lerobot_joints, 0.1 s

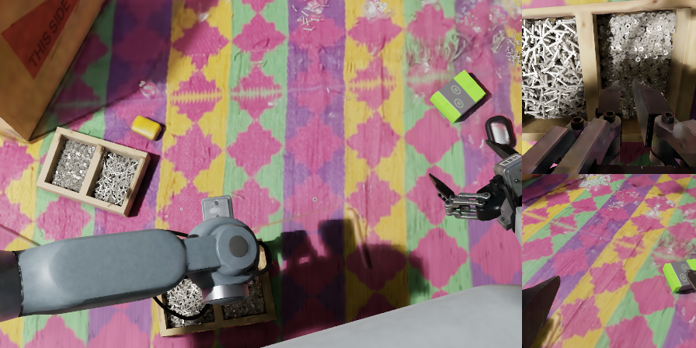R joints -122 50 43 115 32 -1 -7, 302 -333 231, 80 21 -57, 26 -97 1, 101. L joints 10 -64 84 -97 -132 5 -61, 238 43 60, 0 1 -100, -13 -99 -1, 12. Camera 107 27 1183, 25 -7 -96, -27 -96 0
{"right_j1.pos": -121.8, "right_j2.pos": 50.0, "right_j3.pos": 43.4, "right_j4.pos": 115.0, "right_j5.pos": 32.2, "right_j6.pos": -1.2, "right_j7.pos": -6.6, "right_grip.pos": 100, "left_j1.pos": 10.0, "left_j2.pos": -64.4, "left_j3.pos": 83.8, "left_j4.pos": -96.9, "left_j5.pos": -131.9, "left_j6.pos": 4.7, "left_j7.pos": -60.6, "left_grip.pos": 12}

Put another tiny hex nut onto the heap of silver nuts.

{"right_j1.pos": -121.8, "right_j2.pos": 50.0, "right_j3.pos": 43.4, "right_j4.pos": 115.0, "right_j5.pos": 32.2, "right_j6.pos": -1.2, "right_j7.pos": -6.6, "right_grip.pos": 100, "left_j1.pos": 8.2, "left_j2.pos": -62.9, "left_j3.pos": 81.9, "left_j4.pos": -95.3, "left_j5.pos": -134.5, "left_j6.pos": 6.6, "left_j7.pos": -59.8, "left_grip.pos": 13}
